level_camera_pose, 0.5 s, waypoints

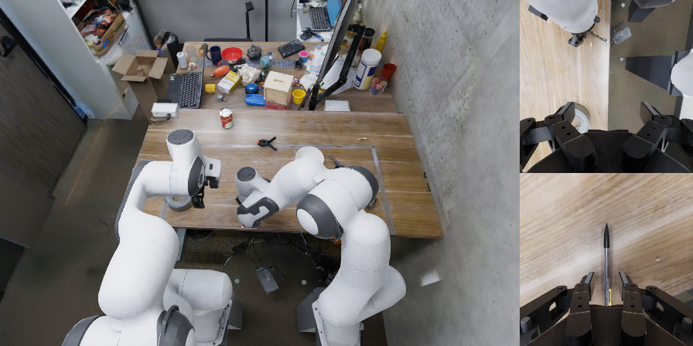R -66 1166 501, 0 100 -1, 87 0 -49, 32. L -224 893 448, -1 100 -3, -3 -3 -100, 85. Camera 1195, -2 86 52, 100 2 0
R483792375500600499587500451032 L444723362499600497497497400085

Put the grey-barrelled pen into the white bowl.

R483794376501600500587499450032
